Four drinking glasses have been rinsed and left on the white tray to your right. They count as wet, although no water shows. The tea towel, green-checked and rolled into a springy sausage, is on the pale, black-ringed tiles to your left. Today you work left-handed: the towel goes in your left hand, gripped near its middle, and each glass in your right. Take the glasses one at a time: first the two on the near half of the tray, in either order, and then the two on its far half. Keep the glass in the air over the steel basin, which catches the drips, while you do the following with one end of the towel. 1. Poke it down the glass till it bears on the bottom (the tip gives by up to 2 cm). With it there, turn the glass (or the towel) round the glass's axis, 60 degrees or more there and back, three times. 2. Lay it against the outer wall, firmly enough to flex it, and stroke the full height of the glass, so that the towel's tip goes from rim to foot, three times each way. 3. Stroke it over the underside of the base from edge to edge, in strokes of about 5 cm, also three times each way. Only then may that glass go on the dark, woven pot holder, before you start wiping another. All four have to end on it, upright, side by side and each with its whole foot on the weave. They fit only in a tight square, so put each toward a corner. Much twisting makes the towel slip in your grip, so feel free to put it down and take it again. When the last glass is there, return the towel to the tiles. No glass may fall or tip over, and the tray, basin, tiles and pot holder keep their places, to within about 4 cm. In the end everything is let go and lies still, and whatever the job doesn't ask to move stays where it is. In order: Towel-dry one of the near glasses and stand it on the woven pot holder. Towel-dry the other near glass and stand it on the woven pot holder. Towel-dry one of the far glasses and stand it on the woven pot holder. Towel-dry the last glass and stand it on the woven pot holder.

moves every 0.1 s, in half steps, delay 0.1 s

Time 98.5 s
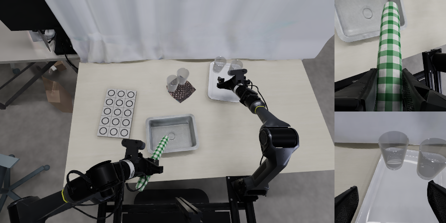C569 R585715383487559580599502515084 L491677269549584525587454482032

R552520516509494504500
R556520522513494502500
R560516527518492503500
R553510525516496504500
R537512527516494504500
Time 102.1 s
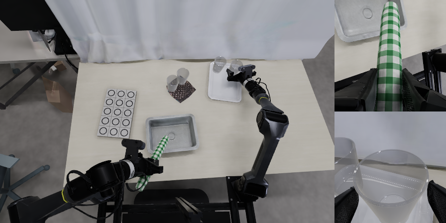C569 R603733410476541588597501526084 L491677269549584525587454482032

R495510505497500497460
R496508501497500497460
R496506499497500497460
R496506499497500497460
R496506499497500497460
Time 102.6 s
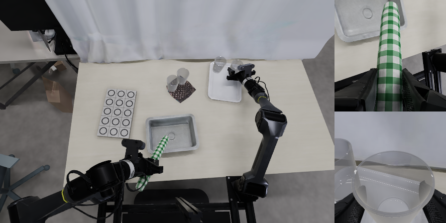C569 R603733411477541588597501525064 L491677269549584525587454482032

R499478488504496491490
R499450475510494485490
R499446475510492485490
R484430467514488484490
R470416461518484484490
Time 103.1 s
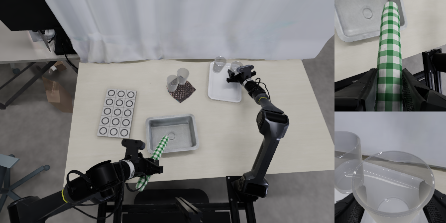C569 R602732407477543587596494528064 L491677269549584525587454482032

R460408453522480481490
R447420451522478481490
R435436448520478482490
R428448444518478482490
R445458461516484489490
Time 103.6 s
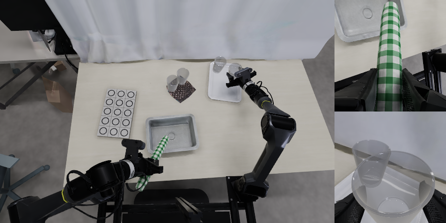C569 R595722397472541587590479539064 L491677269549584525587454482032

R448458463516484489490
R442458458518482489490
R433458448518480484490
R450460464516484491490
R446460463518484491490
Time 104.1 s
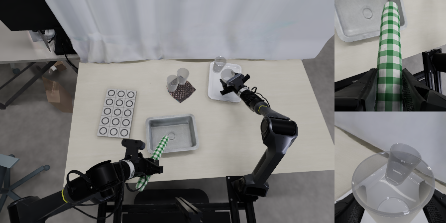C569 R584721387465540585581468549064 L491677269549584525587454482032

R442460456518484489490
R435462448520482484490
R450464464518486489490
R448462463518486491490
R442462458518484491490
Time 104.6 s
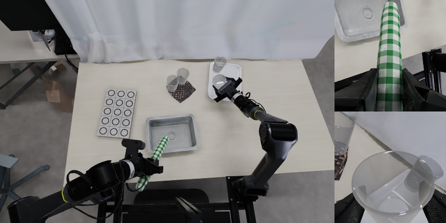C569 R573719378460540582572458556064 L491677269549584525587454482032

R435462448519482486490
R450464464518486491490
R450464462518486491490
R444464458520486490490
R437462447521484488490
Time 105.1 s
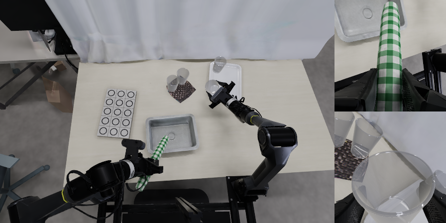C569 R562717369455539580561448560064 L491677269549584525587454482032

R452464462519488493490
R452464462518486491490
R446466457520486490490
R437466447521482486490
R452468462518486491490
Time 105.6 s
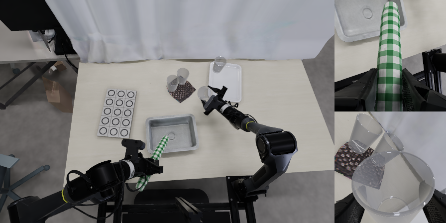C569 R551716360450539577548438562064 L491677269549584525587454482032

R454468463519486493490
R449468458518486491490
R440468449520484488490
R454470461517488493490
R456472461516488491490
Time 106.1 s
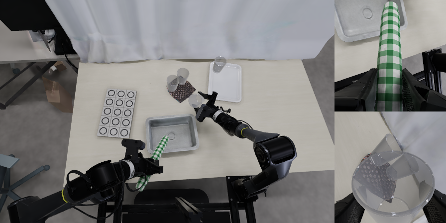C569 R540714350444538573533429562064 L491677269549584525587454482032

R453474457518486489490
R442474448519484486490
R458476462516488491490
R459476460516488491490 L510512522
R454474455516486489490 L521522546
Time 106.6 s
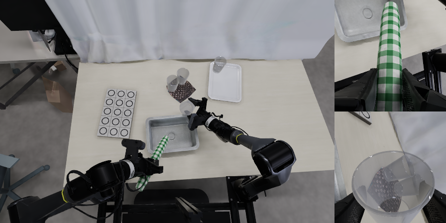C569 R529712341439538570519422559064 L491677270549584525587455482032

R448472448518484489490 L529528558501500498490
R460474461514488492490 L527522542
R472474466513490494490 L523518537
R479472469513492496490 L520516534
R479472471513492496490 L519516530498502501490
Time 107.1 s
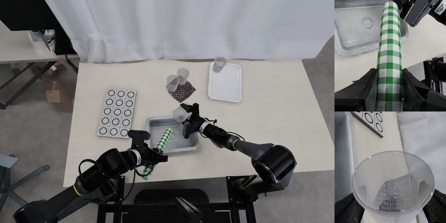C569 R520710332435539566506417555064 L495682279548583526587455483032

R482474474512492499490 L518514526
R486474479510494499490 L516512520
R489476482508496500490 L514506519
R492476486508498500490 L513502517
R492478486509498502490 L513502515499502498490
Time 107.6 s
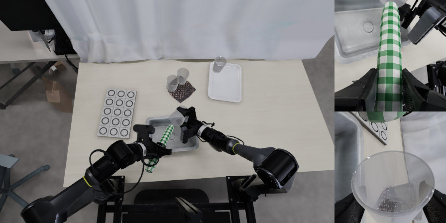C569 R517708327433539564499414552064 L497686284546585524588456483032

R492478486509498502490 L513502515
R492478488509498502490 L513500515
R496478493507498504490 L512496511
R499478498505500505490 L510492506
R500480500505500505490 L509490504
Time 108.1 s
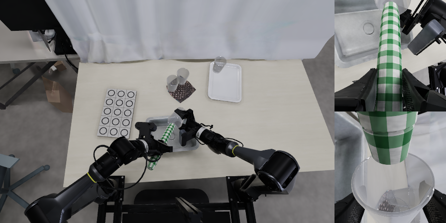C569 R515708325433539563496413550064 L498688286546586523589457483032

R500480500505500505490 L509490502
R500480500505500505490 L509490502
R500480500505500505490 L507490502
R500484500 L507492502
R500490500 L504496501
R500492500
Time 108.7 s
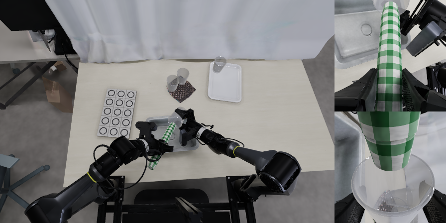C569 R515706325432537563497413549064 L499687287547585524588456483032

R500494500
hold
hold
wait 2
R489488476 L501500502498500501490
R478476452 L501500504
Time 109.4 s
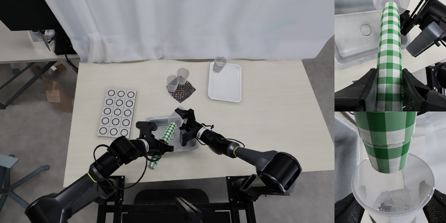C569 R515705324432536564498412548064 L499687287547585524588456483032

R472470439 L501500504499502502490
R473472435 L499502504
R475476434 L499502502
R477480440495502497490 L498504501497502503490
R487490462495502497490 L498504499
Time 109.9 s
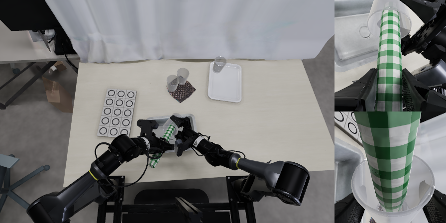C569 R509698312431534564499411546064 L500686288548585524588456482032

R487490470 L498504499
R484486473 L496504499
R482484472 L496502499
R484486480 L497502497
R488490487 L497502497
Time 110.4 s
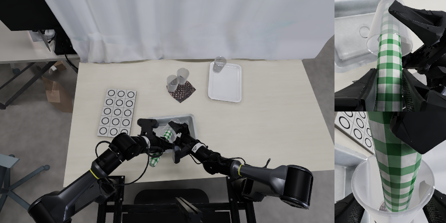C569 R507696306433536565499412548064 L500686289547585523588456482032

R488490493501498504490 L497504497491494490490
R488488495503500510490 L498504499483486476490
R489488497506502513490 L497504497479480464490
R491494496506502513490 L499502496480478458490
R490500494505502511490 L499500496482478457490
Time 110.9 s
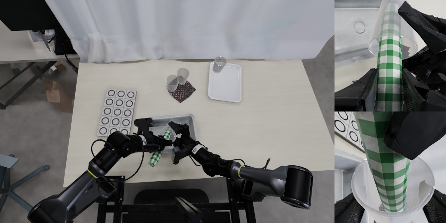C569 R507694305433532567504412546064 L500687289557580519582444493032

R490502494505502511490 L499500498482478457490
R490500493505502511490 L501498498482478457490
R490500494505502511490 L501498498481478455490
R490500493507500510490 L501498498481476455490
R490502493507500510490 L501498496481476455490
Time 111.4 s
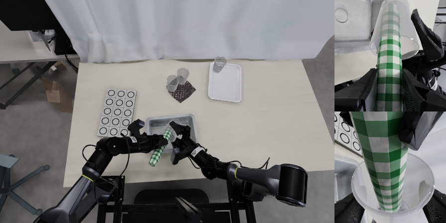C569 R507694306434524571513411543064 L500687289575563519561422515032

R488502493505500511490 L501496496482476457490
R488502493505502511490 L501496496482478457490
R488502493505502511490 L501496496482478457490
R490502493505502511490 L501496496481478455490
R492504494501498504490 L501496496495492483490
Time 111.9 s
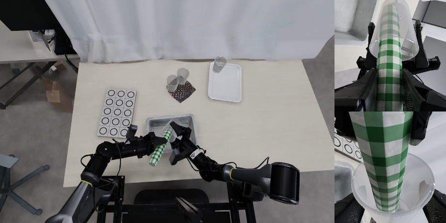C569 R507693306436516575522410538064 L501687289587542527532412535032

R492506494497494497490 L501496496507508510490
R490506493495490491490 L500498494517518531490
R490506493495488489490 L498500494520522540490
R490504493494488487490 L497504497521524544490
R487502491494488487490 L497506497519524545490
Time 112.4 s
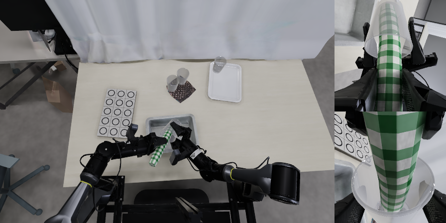C569 R507694305435519574519410540064 L501685289584548525542413526032

R486500494494488487490 L497506497519522545490
R486498496494488487490 L497508497519522545490
R487498498494490487490 L496508499519522545490
R488496495497490488490 L496508499519522545490
R488496495495490489490 L496510499519522545490
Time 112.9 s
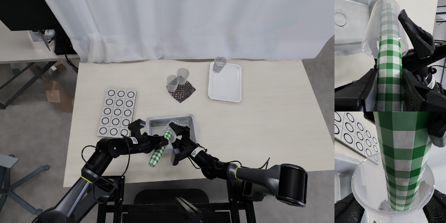C569 R507695305433527569509411544064 L501685289571568521568427505032

R489498497495490489490 L493510498517522547490
R489496497495490489490 L493510498519522546490
R489494497495490489490 L491508498519520546490
R489492497499494496490 L492508500505506519490
R489492497501498504490 L490508501493490491490
